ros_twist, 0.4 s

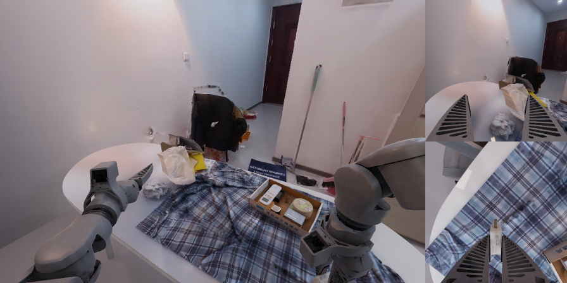R 107 -268 77, 2 -9 -100, 97 24 -1, 23. L 360 300 255, 97 15 -17, 15 -99 0, 119. Base. Camera -123 25 605, 89 0 -46, -1 -100 -1

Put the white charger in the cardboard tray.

right_twist: {linear: {x: 0.017, y: 0.000, z: 0.027}, angular: {x: 0.00, y: -0.04, z: 0.01}}
right_gripper: {position: 0.021}
left_twist: {linear: {x: 0.000, y: 0.000, z: 0.000}, angular: {x: 0.00, y: 0.00, z: 0.00}}
left_gripper: {position: 0.119}
cmd_vel: {linear: {x: 0.000, y: 0.000}, angular: {z: 0.000}}
